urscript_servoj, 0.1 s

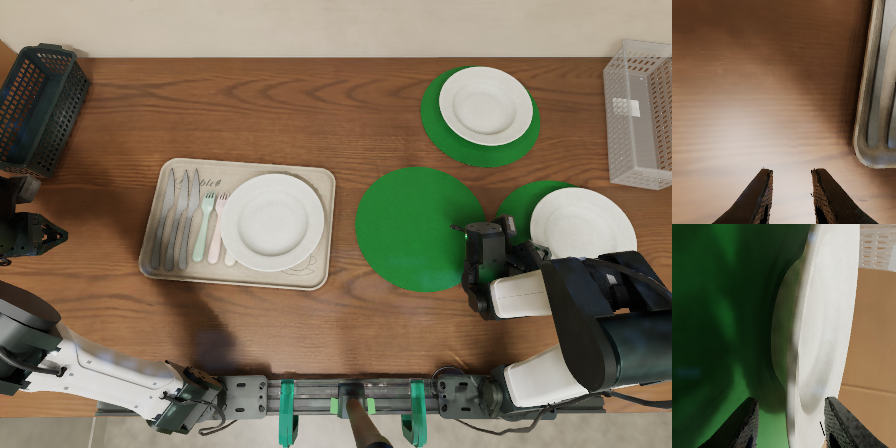R joints 7 101 16 29 61 -35, 254 -371 39, 37 -84 -40, 12 -39 91, 33. L joints 53 117 97 -72 21 53, 269 523 122, 27 -25 -93, 0 -97 26, 22. Camera 63 34 785, 33 -1 -95, 0 -100 1
servoj([0.1261, 1.7647, 0.2811, 0.5051, 1.0595, -0.6064]) # right
rq_move(164) # right
servoj([0.9294, 2.0467, 1.6891, -1.2585, 0.3728, 0.9247]) # left
rq_move(195) # left

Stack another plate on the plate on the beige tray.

servoj([0.0553, 1.8094, 0.2748, 0.6505, 1.0052, -0.7636]) # right
rq_move(163) # right
rq_move(196) # left
